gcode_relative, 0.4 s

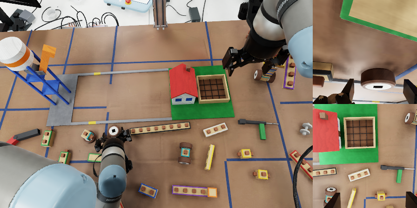R 502 -246 335, 2 -4 -100, 1 -100 4, 87. L 430 201 20, 68 22 -70, -31 95 1, 72. Camera 192 -19 828, 41 5 -91, 0 -100 -5

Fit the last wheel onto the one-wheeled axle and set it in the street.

T1 G91 G1 X0.0 Y0.0 Z0.0 A0.0 B0.0 C0.0 S87.5
T2 G91 G1 X3.1 Y1.3 Z-2.6 A0.0 B0.0 C0.0 S71.9
